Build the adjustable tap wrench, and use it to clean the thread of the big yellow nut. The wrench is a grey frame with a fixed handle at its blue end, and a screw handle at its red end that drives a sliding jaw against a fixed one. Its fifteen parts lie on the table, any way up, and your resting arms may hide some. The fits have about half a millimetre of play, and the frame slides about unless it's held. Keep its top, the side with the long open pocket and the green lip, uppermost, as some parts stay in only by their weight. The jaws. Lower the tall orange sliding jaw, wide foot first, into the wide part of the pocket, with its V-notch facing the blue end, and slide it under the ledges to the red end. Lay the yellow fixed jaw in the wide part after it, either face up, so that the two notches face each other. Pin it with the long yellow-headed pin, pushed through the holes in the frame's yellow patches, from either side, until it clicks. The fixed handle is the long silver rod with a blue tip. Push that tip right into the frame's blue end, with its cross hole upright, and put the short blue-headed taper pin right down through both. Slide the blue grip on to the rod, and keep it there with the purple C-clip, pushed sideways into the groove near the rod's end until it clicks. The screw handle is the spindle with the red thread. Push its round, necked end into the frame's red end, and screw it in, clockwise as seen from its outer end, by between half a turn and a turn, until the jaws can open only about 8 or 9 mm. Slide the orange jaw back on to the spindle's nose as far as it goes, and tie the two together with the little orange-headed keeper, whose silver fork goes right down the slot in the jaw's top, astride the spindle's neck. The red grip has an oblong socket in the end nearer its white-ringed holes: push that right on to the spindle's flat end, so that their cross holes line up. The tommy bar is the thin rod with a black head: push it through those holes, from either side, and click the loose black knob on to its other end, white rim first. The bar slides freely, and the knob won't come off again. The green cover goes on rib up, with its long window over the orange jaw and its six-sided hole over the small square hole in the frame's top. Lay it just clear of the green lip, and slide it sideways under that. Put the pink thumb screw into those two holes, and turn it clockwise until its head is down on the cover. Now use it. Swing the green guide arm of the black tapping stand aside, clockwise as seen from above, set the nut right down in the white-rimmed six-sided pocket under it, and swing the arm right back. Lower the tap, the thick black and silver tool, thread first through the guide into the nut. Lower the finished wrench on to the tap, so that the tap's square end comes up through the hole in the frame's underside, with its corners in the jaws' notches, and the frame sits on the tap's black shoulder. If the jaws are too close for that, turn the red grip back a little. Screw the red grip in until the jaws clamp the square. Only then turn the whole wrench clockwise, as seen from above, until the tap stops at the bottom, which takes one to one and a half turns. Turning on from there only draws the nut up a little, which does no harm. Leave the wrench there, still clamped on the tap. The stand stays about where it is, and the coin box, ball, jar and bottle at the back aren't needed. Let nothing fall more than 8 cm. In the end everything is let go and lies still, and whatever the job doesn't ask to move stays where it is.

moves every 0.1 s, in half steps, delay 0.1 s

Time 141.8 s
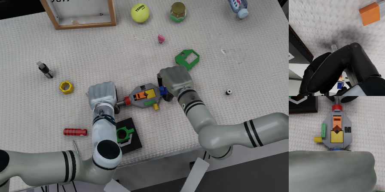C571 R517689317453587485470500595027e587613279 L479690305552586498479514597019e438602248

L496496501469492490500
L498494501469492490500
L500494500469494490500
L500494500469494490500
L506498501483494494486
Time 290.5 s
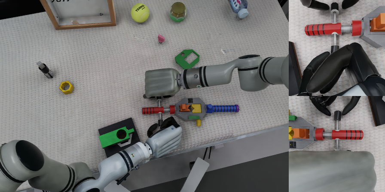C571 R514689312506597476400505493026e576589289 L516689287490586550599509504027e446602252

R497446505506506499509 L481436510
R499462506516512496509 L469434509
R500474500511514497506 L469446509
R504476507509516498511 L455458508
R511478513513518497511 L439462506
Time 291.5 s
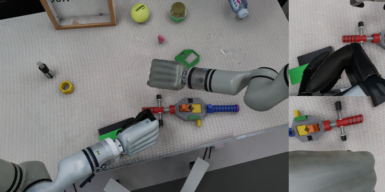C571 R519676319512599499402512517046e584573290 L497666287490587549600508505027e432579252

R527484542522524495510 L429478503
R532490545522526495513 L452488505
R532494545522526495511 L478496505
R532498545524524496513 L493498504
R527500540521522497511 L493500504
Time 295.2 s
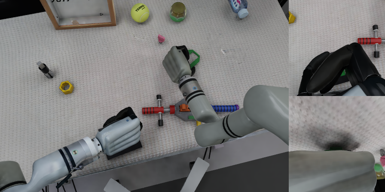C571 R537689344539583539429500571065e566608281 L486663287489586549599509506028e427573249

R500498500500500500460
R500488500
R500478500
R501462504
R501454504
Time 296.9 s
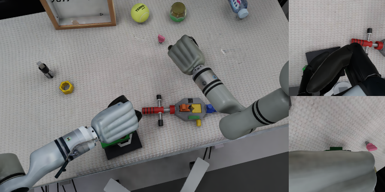C571 R535677343505596529427483567065e579596288 L487662291506595531597488520028e427576249

R494488492485490529490 L509494539483486475500
R490488491483490529490 L510494542483486475500
R490490489483490529490 L512494542481486475500
R488488491481490528490 L512494542481488475495
R488490489479490526490 L512496542483488475495
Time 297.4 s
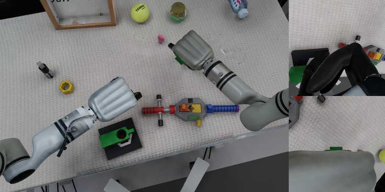C571 R531674340474596511428473564065e589592288 L488661301525596515588471537028e429579250

R486488488480490524490 L513500540483486475500
R483490486479490526490 L514502536483486475500
R479490485477490525490 L512506534481486475500
R479492485476490523490 L511508531481486475500
R477492484476490521490 L512512526481486477495
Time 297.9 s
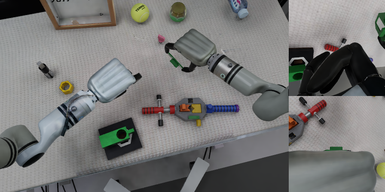C571 R526671336450586487430469565065e594590288 L490661311546589504574459554026e432584251

R478496482475490519490 L513516522481486477495
R476500480473488518490 L513520515481484475500
R475504477473488518490 L512522509481484475500
R471508474471490516490 L510516502487492485500
R469508474470492515490 L506506501
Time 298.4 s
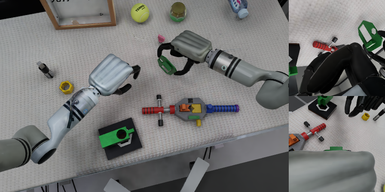C571 R519670331436565460431474568065e592592288 L493666315564576496556456570021e434592250

R467508475468492513490
R467508473469492511490
R467508473467492508490
R467508473465494508490
R469510474468496506490
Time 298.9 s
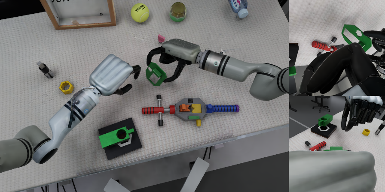C571 R511671326432543441430487570065e587595287 L493666315565576496556456570020e434593250

R470510472466496504490
R471510474465498502490
R471508476465500500490
R473510477465504500490
R474508479467506498490
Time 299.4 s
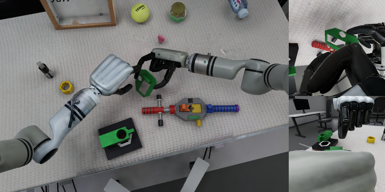C571 R503672320430517431431508572065e580597287 L493666315565576496556456570020e434593250

R487506486482502498490
R489506487482504498490
R486506488474508498490
R488504489480506497490
R490506489481508495490
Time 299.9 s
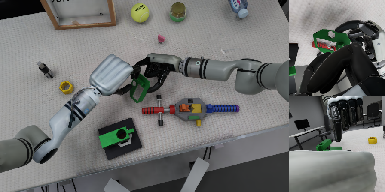C571 R499673317426503433436525572065e576596288 L493666315565576496556456570020e434593250

R490504491472514495490
R493502496481510495490
R496506499483510496490
R496510499479516495490
R499512496483512496490
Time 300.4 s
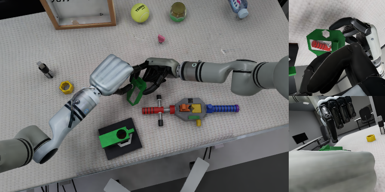C571 R497675315419493442445542572065e574593288 L493666315565576496556456570020e434593250

R498504500492506498490
hold
hold
hold
hold
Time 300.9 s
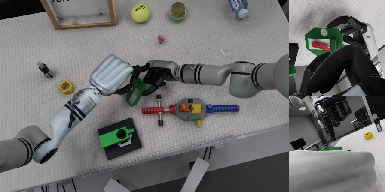C571 R497676315417491446448547572065e573592289 L493666315565576496556456570020e434593250

L504510501
L506520499500504500500
L507522498
L503518497500502500500
L505514497
L502516499
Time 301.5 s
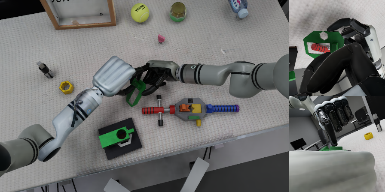C571 R497676315417491446448547572065e573592289 L495670315565576495557456569020e436597250

L503516497
L503516497
L502510499
L500506498500500500493
L500506498500500500493
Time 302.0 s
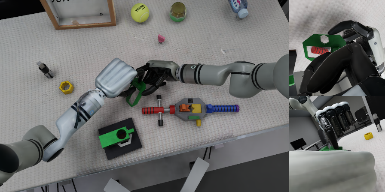C571 R497676315417491446448547572065e573592289 L496672315565576495557455569018e438600250

L500504498498500500486
L499502498500500500489
L498500500500500500495
L498500500500500500495
L499500498500500500495
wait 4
R500500500500500500514
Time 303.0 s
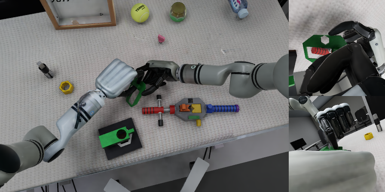C571 R497676315417491446448547572065e573592289 L496673315565575495557456569009e438601249

R500500500500500502508
R502498500500500502521
R502498499500500500517
R513500507500500500509
R521502513
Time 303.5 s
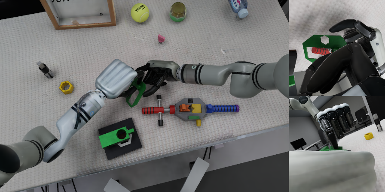C571 R498676315417491446448547572076e574592289 L496673315565575495557456569009e438601249

R534504521
R540506520
R552490517 L496502501499500512495
R558476506 L492502500499502522495
R559466510 L491498502499502522495
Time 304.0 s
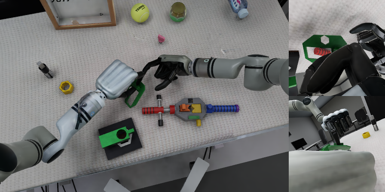C571 R508674320417491446448547572077e578592289 L495674314560579494560459569009e437598250

R561466511 L484500500498500524495
R562466509 L478504497496500526495
R558470508 L478502499497500522495
R554470505 L468508496497500528495
R556468506 L457516490498500534495
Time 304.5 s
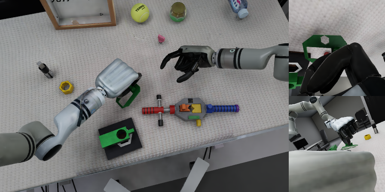C571 R523666323417491446448547572077e586585290 L490675314540591493568475569009e436587254

R534482504 L455520489497500536495
R510496500 L457520491496500534495
R499498496 L475512494495500519495
R499500496 L481512495498500518495
R499500496 L479518495499502522495
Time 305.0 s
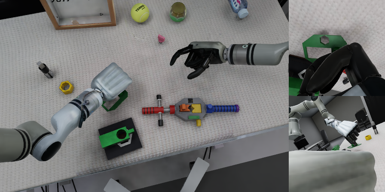C571 R529663324416491446448547572077e589582290 L481679312514599491572496569009e437578256

L483518494498500518495
L488512497499500514495
L495512497497500512495
L497514497497500512495
L499516496497500514495
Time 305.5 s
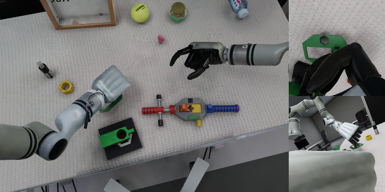C571 R529663324417491446448547572077e589583290 L477683312499600490572508569009e441577258

L499516494499500514495
L501514494499500512495
L499512496498500508495
L502506499
hold
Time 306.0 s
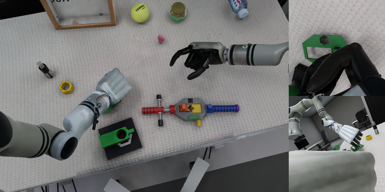C571 R529663324417491446448547572077e589583290 L476686311489599489571515569009e445577260

hold
hold
L502514500
L502526500501498496495
L501528496
L503522497
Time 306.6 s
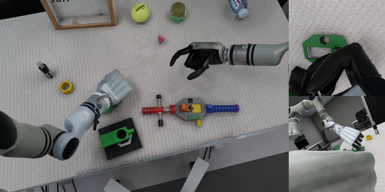C571 R529663324417491446448547572077e589582290 L476689311489599490571515569009e445580260

R494500499512496495496 L504510501500500498514
R486502497523492491500 L504502499500500498508
R465500500527492490493 L503500497500500500513
R451502496530492489493 L503498497500500500511
R436504493528492488490 L502478499500500500507
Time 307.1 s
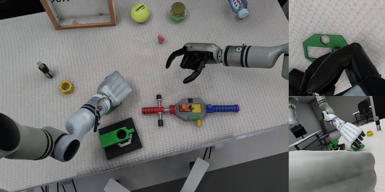C571 R525665322421506439446538575075e587578290 L476691311490599490571514569014e445582259

R432506494525492490493 L501460502
R448502493516496494500 L501462506
R449506492514496495493 L494458499
R441512490520494493493 L486450488
R433510486518494494500 L481448493
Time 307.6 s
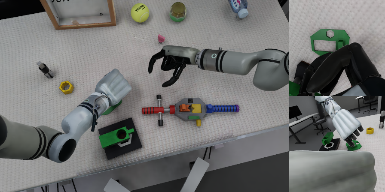C571 R510667319427527437442526577059e580575291 L475682309490599489571515569016e443574259

R435512486516496494493 L466468479
R433514488521494491492 L453484464
R435514486516494492500 L448492459
R435514486518494494493 L448496460
R435518486522494493493 L446500460
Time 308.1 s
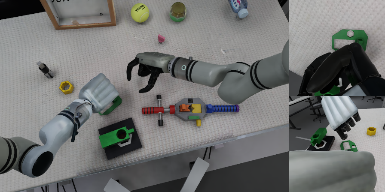C571 R493671315434544439439516577048e567577289 L466676302490599490571514569016e436568255

R443516488518494494500 L452504461
R454516493516494494500 L464504471
R464516497518496492500 L472504479
R469514492516496494500 L476504482
R474510496511496497500 L479502487
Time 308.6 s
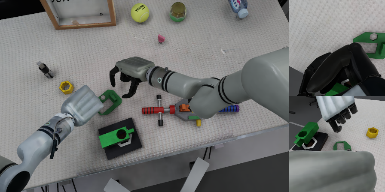C571 R481676312442558444435508576042e553580285 L456678294490599490571514569016e428568250

R484504500509498498500 L488500491
R489506502509498496500 L495500497
R492510500511496497500
R492512500511496497500
R491510502511496497500
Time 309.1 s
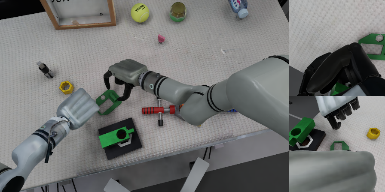C571 R478679311445565447433503574042e548583282 L454678292490599490571514569016e427569248

R489508502511496497500
R492508500509498496500
R494504501
R497500503
R499498506
